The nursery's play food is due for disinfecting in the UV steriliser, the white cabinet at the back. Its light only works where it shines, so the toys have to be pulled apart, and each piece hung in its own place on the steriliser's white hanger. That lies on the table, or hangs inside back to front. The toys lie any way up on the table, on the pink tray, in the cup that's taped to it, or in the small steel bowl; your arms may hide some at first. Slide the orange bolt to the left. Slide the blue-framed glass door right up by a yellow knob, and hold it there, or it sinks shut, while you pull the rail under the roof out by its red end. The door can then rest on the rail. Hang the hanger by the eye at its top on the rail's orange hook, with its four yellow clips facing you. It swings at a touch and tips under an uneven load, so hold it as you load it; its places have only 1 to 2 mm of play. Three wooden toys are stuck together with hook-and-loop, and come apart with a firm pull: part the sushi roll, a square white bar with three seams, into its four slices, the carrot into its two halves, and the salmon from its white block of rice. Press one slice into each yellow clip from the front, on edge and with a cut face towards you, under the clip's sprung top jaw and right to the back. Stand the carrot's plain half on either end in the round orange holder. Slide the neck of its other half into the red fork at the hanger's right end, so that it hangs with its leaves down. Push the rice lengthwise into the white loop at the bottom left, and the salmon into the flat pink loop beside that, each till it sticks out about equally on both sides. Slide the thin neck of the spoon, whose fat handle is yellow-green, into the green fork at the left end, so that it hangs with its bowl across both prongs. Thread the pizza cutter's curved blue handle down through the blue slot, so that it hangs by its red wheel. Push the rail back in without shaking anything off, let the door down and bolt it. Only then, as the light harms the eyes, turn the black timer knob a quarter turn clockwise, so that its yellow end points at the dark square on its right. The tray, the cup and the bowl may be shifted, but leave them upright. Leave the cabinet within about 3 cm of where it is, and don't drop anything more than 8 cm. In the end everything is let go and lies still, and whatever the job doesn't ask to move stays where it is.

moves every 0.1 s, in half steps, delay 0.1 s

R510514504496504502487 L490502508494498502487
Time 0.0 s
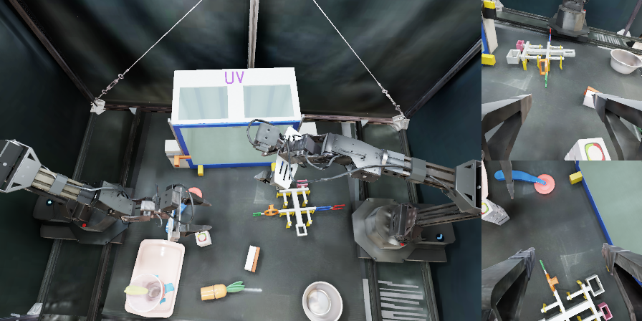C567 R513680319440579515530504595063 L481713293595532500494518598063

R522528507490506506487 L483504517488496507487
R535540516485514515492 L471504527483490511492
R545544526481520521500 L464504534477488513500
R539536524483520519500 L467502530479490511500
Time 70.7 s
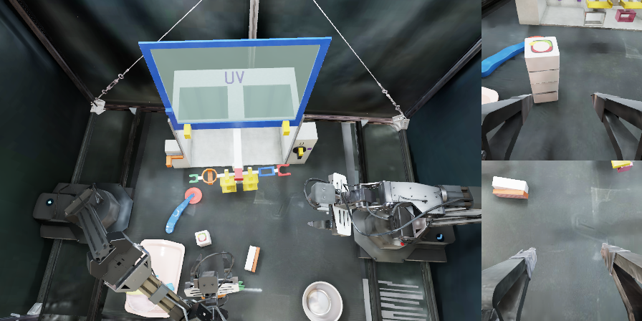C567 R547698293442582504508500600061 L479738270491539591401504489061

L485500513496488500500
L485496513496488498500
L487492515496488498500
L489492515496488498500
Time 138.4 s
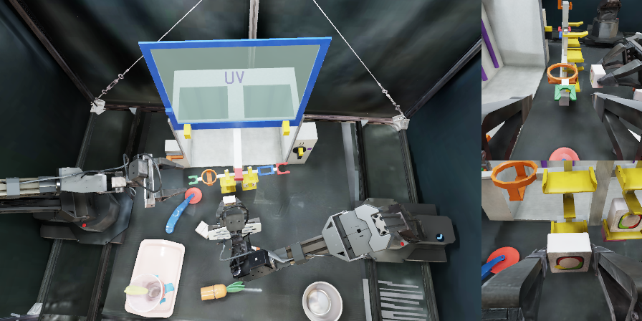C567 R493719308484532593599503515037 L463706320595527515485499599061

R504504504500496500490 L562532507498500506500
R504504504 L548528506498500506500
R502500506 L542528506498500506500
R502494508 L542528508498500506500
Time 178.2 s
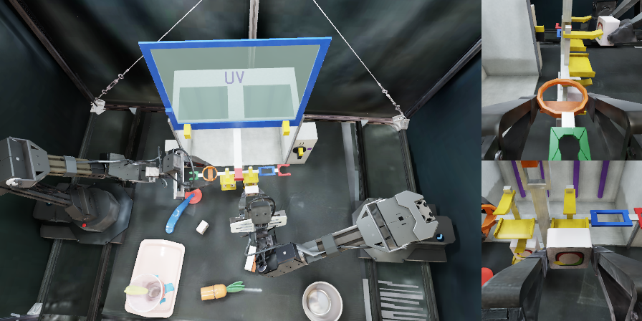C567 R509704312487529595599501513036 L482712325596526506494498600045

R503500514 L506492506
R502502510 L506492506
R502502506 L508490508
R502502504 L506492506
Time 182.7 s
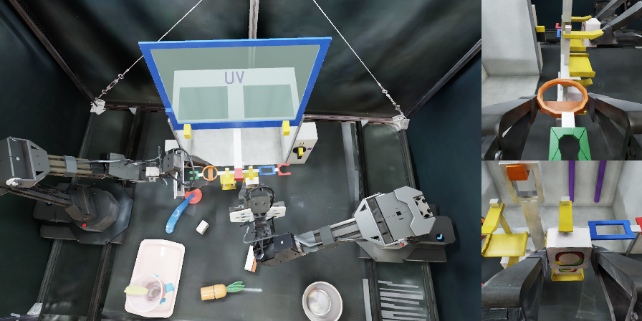C567 R510705318490529595599501510036 L482712326596526507494497600045

R502496540502506498490 L508494490502506498490
R504498544502506498490 L509494486502506498490
R504498546502508498490 L509494484502508498490
R504496546500508500490 L511494481502508496490
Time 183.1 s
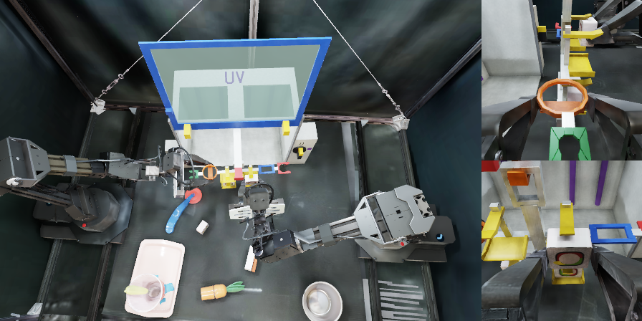C567 R509704322491528595600501510036 L482712326596526506494497600045

R506498540502508498490 L509492482502508496490
R508498536500508498490 L509494480502510498490
R508498532500508500490 L509492478504512498490
R507498528500506500490 L509492480504510498490
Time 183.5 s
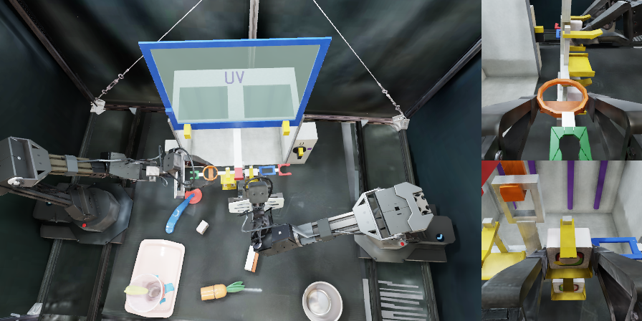C567 R509704324491528596600500509036 L482712326596526505495498600045

R507498530500508500490 L509494478504510498490
R507498528500506500490 L507494480504508498490
R507498528500506500490 L509492480504508498490
R505498520 L507494486502504498490
R505500514500504498490 L508492490502502496490
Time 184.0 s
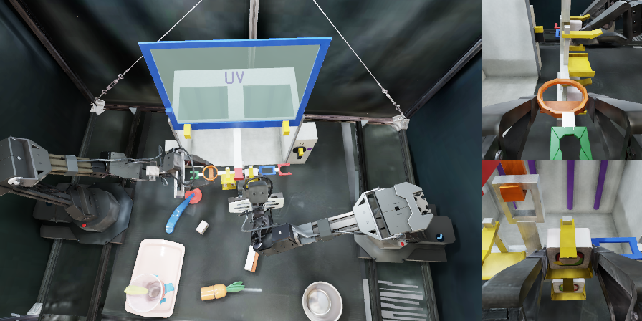C567 R509704325492528596600500509036 L482712326596526505495497600045

R503500512 L506494492
R500500506500502500490 L506492496500500498490
R498502500 L504492498500498498490
R498502496498500500490 L504494502500496498490
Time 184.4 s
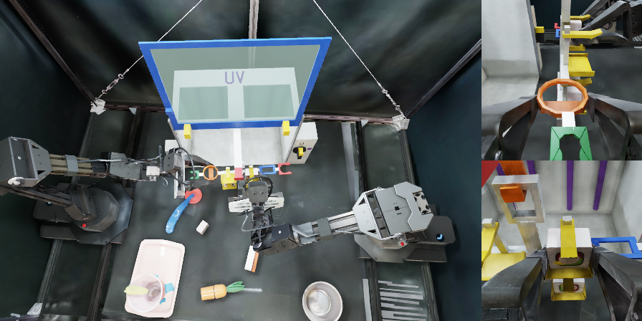C567 R509704325492528596600500508036 L482712326596526506494497600045

R496502496 L502494504
R496502494 L502494504
R496502494 L502494502
R496502496 L502494504
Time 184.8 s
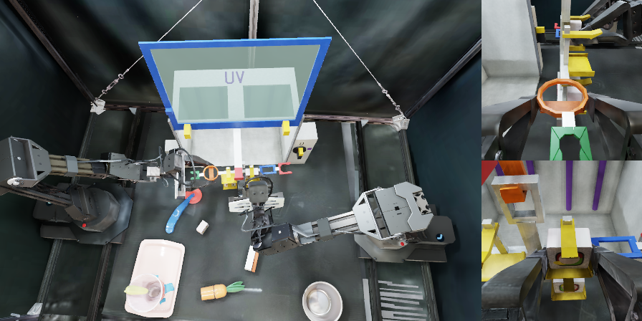C567 R510704325492528596600500508036 L482712326596526507494497600045

R496504496 L502494504
R496502496 L502494504
R496502498 L502494504
R496502498 L502494502
R496502498 L500494502
R496502498 L502492502
R498502498 L502494502
R498502496 L502494504
L502494502
L500494502
R498502496 L502494502
L502494502
L502494504
L502494504
L502494502
L500494504
L502494504
L502494502
L500494502
L500494502
L502494502
L502494502
L502494502
R498500498500498500516 L500494502
R498500498500498500516 L502494504
R498502498500498500514 L502494504
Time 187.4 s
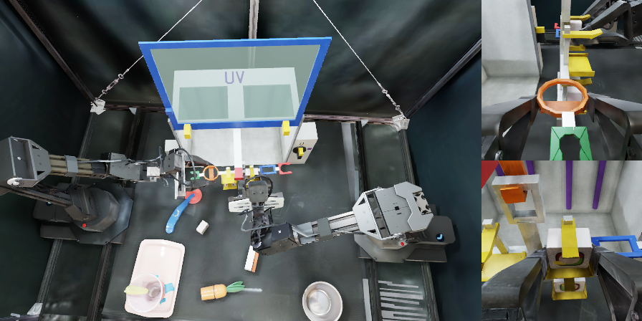C567 R509704324491529595600500509049 L482712326596526507494497600045

R504498506 L502494502
R506498506 L502492504
R508498504 L502494502
R509498482 L502494502
R510500459 L500496502
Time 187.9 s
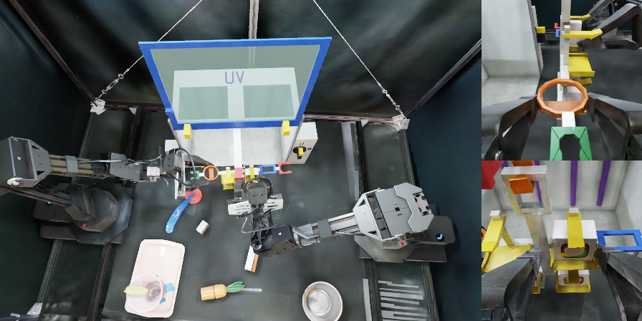C567 R509705322490530595599500510051 L482712326596526507493497600045

R499506444502496500500 L500496502
R489512436502486500500 L502494502
R473522443502474500512 L500496502
R459532448500464500512 L502494502
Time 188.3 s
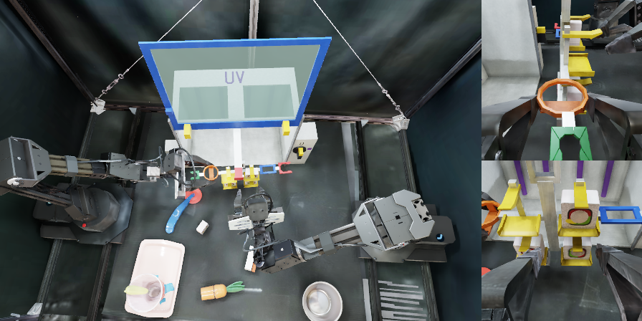C567 R506707310482530594598501519055 L482712326596526507493497600045

R456544456500460498507 L502494502
R456552462500458498500 L502494502
R473536481502472498500 L502494502
R473538483502474500500 L500496502
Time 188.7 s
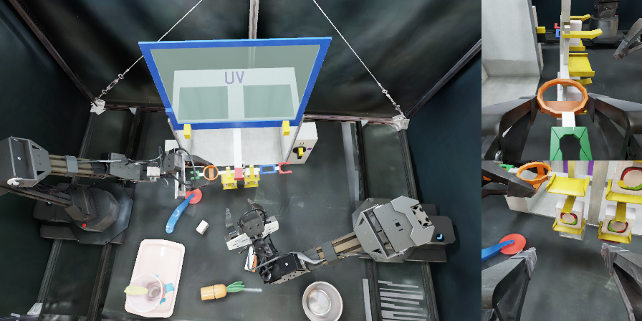C567 R498714301460532586591501542061 L482712326596526507493497600045

R469546481502470500500 L500496502
R475542483502474498500 L502494502
R471544481502474498500 L502494500
R465552480502472498500 L500496502
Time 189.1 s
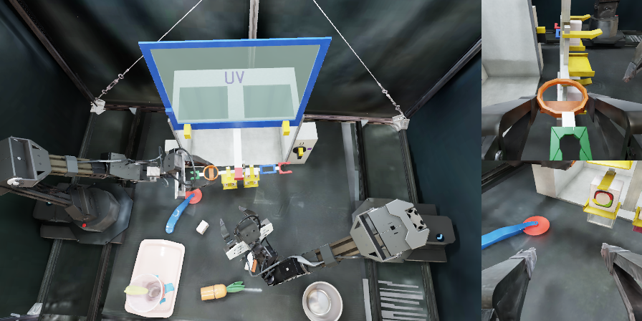C567 R492721296446532577582502557061 L482712326596526507493497600045

R467550484502474498500 L502494502
R465554486502474498500 L502494502
R465552488502474498500 L500496502
R466552492502476498500 L500496502
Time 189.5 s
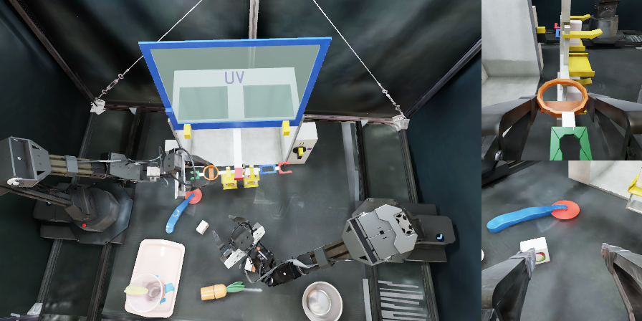C567 R484731289432533565570502572061 L482712326596526507493497600045

R476540499502484498500 L502494502
R480532507502490500500 L502492502
R480522509500492502500 L502494502
R480516509500494502500 L502494502
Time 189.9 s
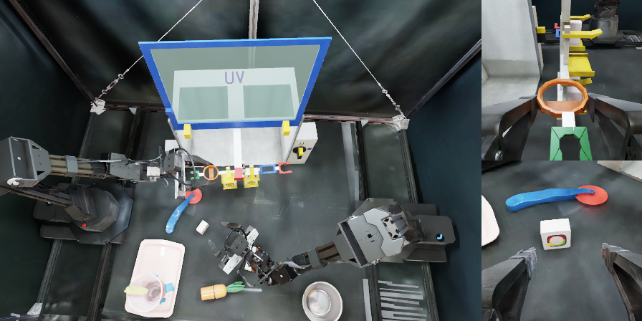C567 R480738286426534557561501579061 L482712326596526507493497600045

R483512511500496502500 L500496502
R485508515500498502500 L502494502
R487506515502498502500 L500496500
R489506515502498502500 L500496502
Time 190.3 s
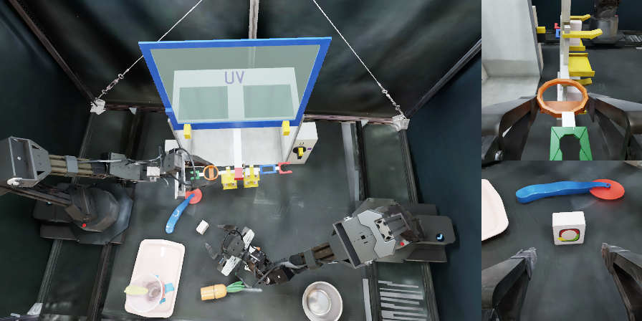C567 R478741284423535554557501582061 L482712326596526507493497600045

R491504516 L500496502
R493504518500502502500 L502494502
R493500518500502504500 L502496500
R495496520 L500496502
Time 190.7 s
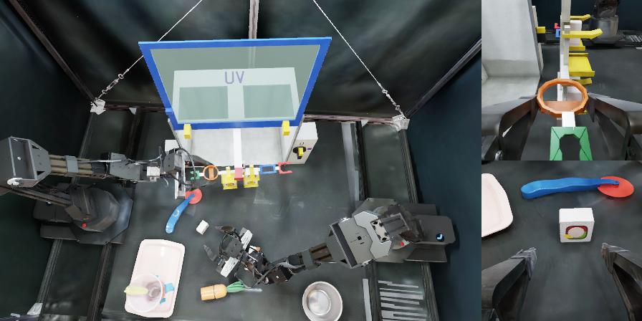C567 R476743283422535552555501583061 L482712326596526507493497600045

R497496520 L500496502
R497492522 L502494500
R499494522 L502494502
R499492522 L502494502
